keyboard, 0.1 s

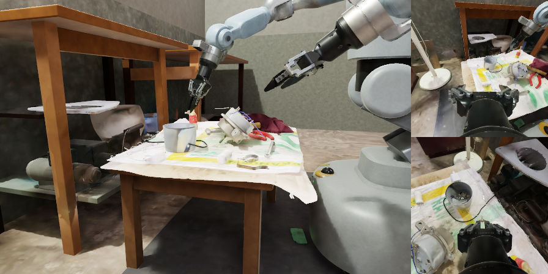R -59 113 1043, -37 91 -19, -68 -13 72, 13. L 153 26 643, -66 59 46, 55 -3 83, 104. Camera 230, 0 20 98, 100 1 0

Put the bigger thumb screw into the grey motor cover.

R> s24 k2 e3 x13
